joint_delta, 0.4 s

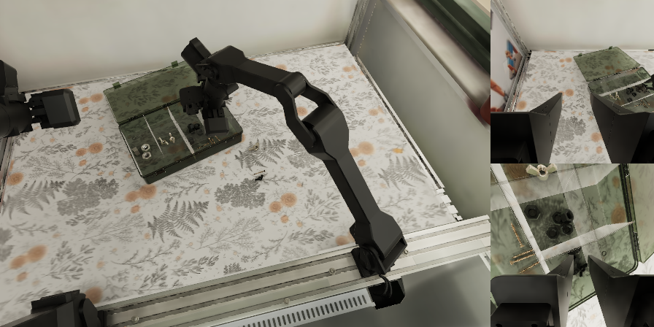R joints 31 138 120 -51 1 -58, 479 -25 56, 32 18 -93, 95 -5 32, 18. L joints -1 71 74 -46 0 0, 352 300 282, 74 -1 -67, -2 -100 -1, 35. Camera -119 7 716, 52 -12 -84, -23 -97 0

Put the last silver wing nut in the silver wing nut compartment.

R477434498414470458501 L500500500500500500499
